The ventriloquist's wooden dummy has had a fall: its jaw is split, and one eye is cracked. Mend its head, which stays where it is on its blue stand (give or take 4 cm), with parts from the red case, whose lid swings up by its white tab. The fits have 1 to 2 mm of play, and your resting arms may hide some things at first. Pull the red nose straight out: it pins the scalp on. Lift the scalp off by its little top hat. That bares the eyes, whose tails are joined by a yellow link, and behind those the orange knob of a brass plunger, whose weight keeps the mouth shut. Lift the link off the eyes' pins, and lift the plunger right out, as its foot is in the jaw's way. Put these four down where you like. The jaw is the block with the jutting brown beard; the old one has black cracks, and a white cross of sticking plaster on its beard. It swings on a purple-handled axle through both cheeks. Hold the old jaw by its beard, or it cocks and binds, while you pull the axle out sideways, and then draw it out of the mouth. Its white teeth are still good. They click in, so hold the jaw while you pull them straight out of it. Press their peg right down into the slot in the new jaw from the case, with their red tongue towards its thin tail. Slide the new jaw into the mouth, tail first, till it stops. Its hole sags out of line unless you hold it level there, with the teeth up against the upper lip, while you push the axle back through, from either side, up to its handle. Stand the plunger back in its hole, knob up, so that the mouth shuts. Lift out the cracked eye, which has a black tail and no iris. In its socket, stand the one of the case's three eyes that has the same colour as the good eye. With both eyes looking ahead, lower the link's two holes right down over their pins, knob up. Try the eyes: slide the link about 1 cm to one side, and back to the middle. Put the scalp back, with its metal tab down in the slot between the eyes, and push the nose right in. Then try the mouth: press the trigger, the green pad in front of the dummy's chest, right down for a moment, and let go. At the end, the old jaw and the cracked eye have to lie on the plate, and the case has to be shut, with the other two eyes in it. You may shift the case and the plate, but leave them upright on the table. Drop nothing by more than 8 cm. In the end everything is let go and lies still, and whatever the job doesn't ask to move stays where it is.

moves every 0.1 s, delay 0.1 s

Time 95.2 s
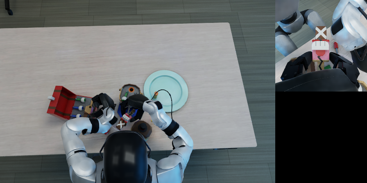C570 R486727299460571442419502558032e543713271 L444745312416553485514546588056e435699280

hold
hold
L499500501506500498500
L498501501511500495500
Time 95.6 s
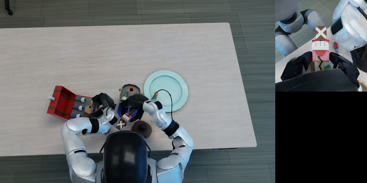C570 R486727299460571442419502558032e543713271 L444745312417553487514544589056e435699280

L498502501513500494500
L497502501512500494500
L497502501511500494500
L497502501511500494500
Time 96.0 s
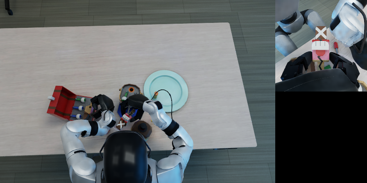C570 R486727299460571442419502558032e543713271 L444745312421561495517530594056e434701278

L497501501511500495500
L497501501511500495500
L497502500510500495500
L497502500510500495500
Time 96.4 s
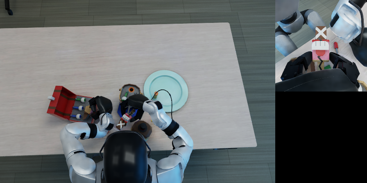C570 R486727299460571442419502558032e543713271 L443746313425566503518516597056e433704276

L497502500512501494500
L497502501515501492500
L496504501511501494500e495514485
L495504502505500497500e495512487
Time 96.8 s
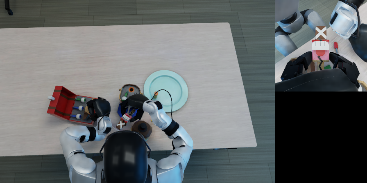C570 R486727299460571442419502558032e543713271 L442747313430570514519500598056e432707273

L496502503
L496502503
L494506500
L493507498
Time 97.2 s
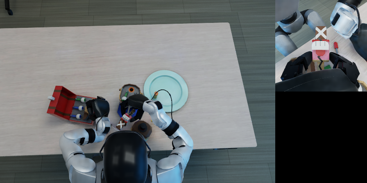C570 R486727299460571442419502558032e543713271 L441747314430570516520497598056e431709271

L494507498
L495506498e497506492
L496505498e498506491
L498502499499499500460
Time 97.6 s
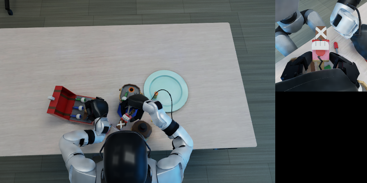C570 R486727299460571442419502558032e543713271 L440749314430570514519499598057e431710269

L499500500500500501460
L499501499500500501460
L499502498499500500461
L499502499499500500461
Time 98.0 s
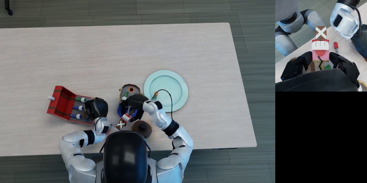C570 R486727299460571442419502558032e543713271 L439749314430570515519498598042e430711268

L500502499499500500461
L499502499
L499502499
L500502499
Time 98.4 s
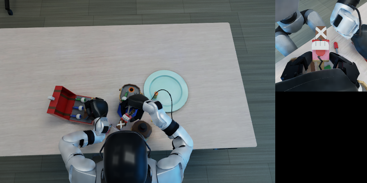C570 R486727299460571442419502558032e543713271 L439749314430570515519498598042e430711268

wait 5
L500497500500500499490
L500494500500500498490
L500491500499500493490
L500488501500500488490
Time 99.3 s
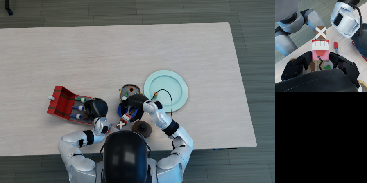C570 R486727299460571442419502558032e543713271 L439749313431572513518500598042e428709268

L500488503500500482490
L500489503500500478490
L499492501500499476490e483497482
L500492502500499476490e484499480
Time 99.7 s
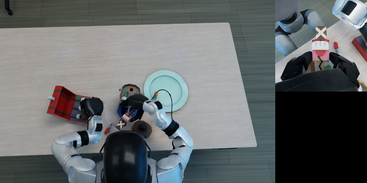C570 R486727299460571442419502558032e543713271 L437747312449586510516498599042e423707264

L500490505501500476490
L499489506501500476490
L499490505501500476490
L499490505502500476490
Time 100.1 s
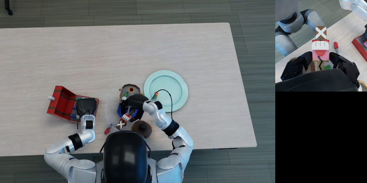C570 R486727299460571442419502558032e543713271 L436746312475597507514496599042e418706257

L499491505502500477490
L499492505501500477490
L499492505501500476490
L497493504501499477490
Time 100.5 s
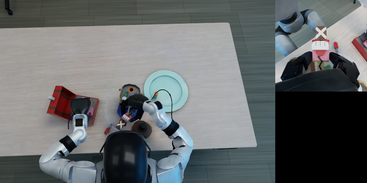C570 R486727299460571442419502558032e543713271 L435746311503600506511494599042e415705251

L495494504501499477490
L495495504501499477490
L495496504500499477490
L496496503500499477490
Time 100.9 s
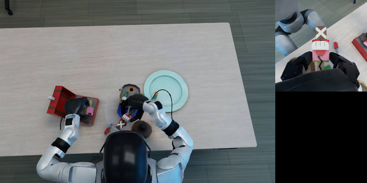C570 R486727299460571442419502558032e543713271 L434746311530595505507493600041e414705247

L496497503500499477490
L496498503500499477490
L496498503501499481490
L496498502501499484490
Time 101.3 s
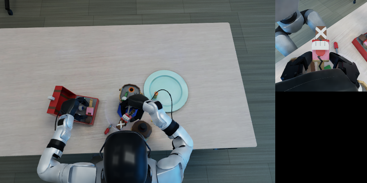C570 R486727299460571442419502558032e543713271 L433747312554584505503492600038e414706245

L497498501500499491465
L498497501500499496466
L499497501501500499466
L500500500500500500473
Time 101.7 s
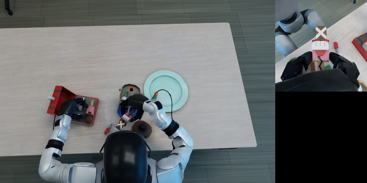C570 R486727299460571442419502558032e543713271 L433747311560580504502493600010e415707245

L500500500500500500492
hold
hold
L498499501
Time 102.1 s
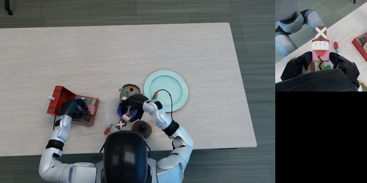C570 R486727299460571442419502558032e543713271 L433747311561579504502493600000e415707245

hold
L496489501
L494480501
L497476500503503501500
L499479500504506501500
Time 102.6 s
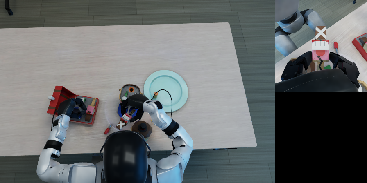C570 R486727299460571442419502558032e543713271 L431743311559580504503493600000e414705245

L504480498507512503500
L508478497509516504500
L512478494511519506514
L514479492512520507507
